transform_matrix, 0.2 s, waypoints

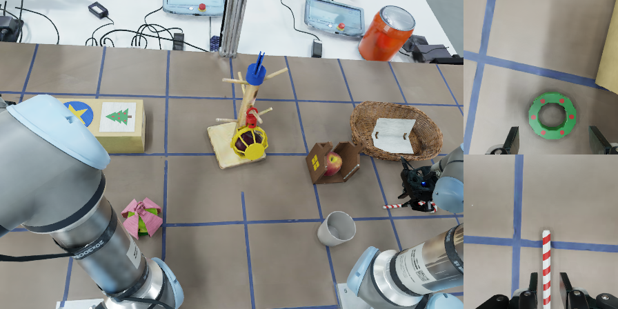R 353 -516 51, 0 0 -100, 100 7 0, 25. L 495 623 48, 0 0 -100, 24 -97 0, 69. Camera 1 199 954, 49 -16 -86, -8 -99 14
right matrix: -0.065 0.998 0.001 0.353 0.998 0.065 0.004 -0.516 0.004 0.001 -1.000 0.051; gripper: 0.025
left matrix: 0.970 0.244 -0.003 0.495 0.244 -0.970 -0.004 0.623 -0.004 0.003 -1.000 0.048; gripper: 0.069

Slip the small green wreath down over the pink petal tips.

right matrix: -0.069 0.998 -0.001 0.353 0.998 0.069 0.007 -0.516 0.007 -0.001 -1.000 0.050; gripper: 0.026
left matrix: 0.968 0.251 -0.005 0.500 0.251 -0.968 -0.005 0.623 -0.006 0.004 -1.000 0.023; gripper: 0.074
